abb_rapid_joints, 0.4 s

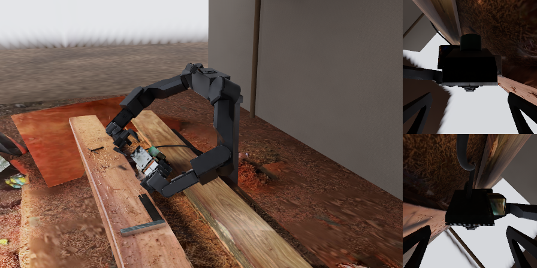R joints -63 30 99 -55 60 -68 -58, 522 -86 160, -45 78 -43, -73 -6 68, 98. L joints 28 -46 -46 61 -55 69 84, 475 254 151, -18 -94 -30, 73 8 -68, 97. Torso joints 17. Base. Camera 808 1736 898, -33 -88 -34, -94 35 0
T_ROB_R: MoveAbsJ [-63.5,29.9,99.0,-54.9,60.0,-67.5,-57.9], vmax, fine, tool0;
T_ROB_R: g_MoveTo 98.2;
T_ROB_L: MoveAbsJ [28.4,-46.0,-45.5,60.9,-55.0,68.7,84.1], vmax, fine, tool0;
T_ROB_L: g_MoveTo 97.1;
Set_torso [16.9];
Set_base [0.0,0.0,0.0];

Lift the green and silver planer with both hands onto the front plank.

T_ROB_R: MoveAbsJ [-63.4,26.6,99.2,-57.7,64.1,-62.3,-57.8], vmax, fine, tool0;
T_ROB_R: g_MoveTo 99.2;
T_ROB_L: MoveAbsJ [28.7,-45.7,-50.6,62.4,-64.3,68.2,71.7], vmax, fine, tool0;
T_ROB_L: g_MoveTo 99.0;
